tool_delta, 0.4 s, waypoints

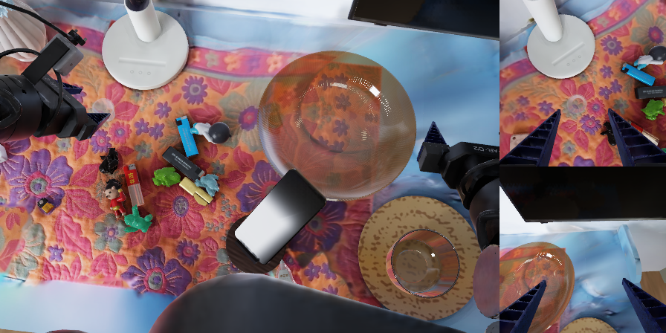R 303 651 223, 9 59 80, 99 2 -12, 103. L -259 774 315, 38 82 42, 75 -1 -66, 66. Camera 878, 0 97 26, 100 0 0

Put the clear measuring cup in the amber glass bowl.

L476487549499494503492
